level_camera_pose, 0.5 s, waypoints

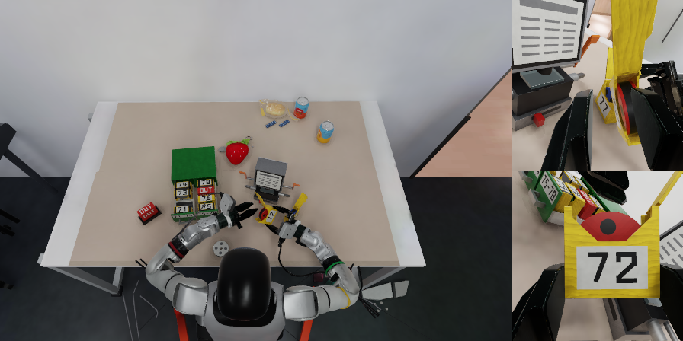R 73 1003 408, -84 9 54, 38 -60 70, 62. L 8 964 422, 88 8 46, 46 -37 -81, 27. Camera 1107, 2 86 51, 100 -2 0
R518751352416509554538440570062 L502741356588508546546463419027

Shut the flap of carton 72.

R513740342402506521517459590058 L500738356592504540539471413028
